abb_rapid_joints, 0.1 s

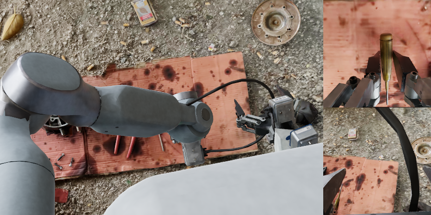R joints -113 72 29 123 12 -15 3, 314 -218 266, 82 11 -56, 14 -99 1, 101. L joints 3 -89 101 -74 25 7 44, 276 -68 33, 3 -7 -100, 0 100 -7, 17. Camera 97 40 1205, 23 -4 -97, -18 -98 0
T_ROB_R: MoveAbsJ [-113.3,72.5,28.7,123.4,12.0,-14.6,2.7], vmax, fine, tool0;
T_ROB_R: g_MoveTo 101.4;
T_ROB_L: MoveAbsJ [2.9,-89.4,101.1,-74.4,25.1,6.5,43.6], vmax, fine, tool0;
T_ROB_L: g_MoveTo 16.9;

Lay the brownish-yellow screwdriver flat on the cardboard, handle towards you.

T_ROB_L: MoveAbsJ [4.1,-89.5,100.5,-72.8,25.7,5.9,43.4], vmax, fine, tool0;
T_ROB_L: g_MoveTo 0.0;
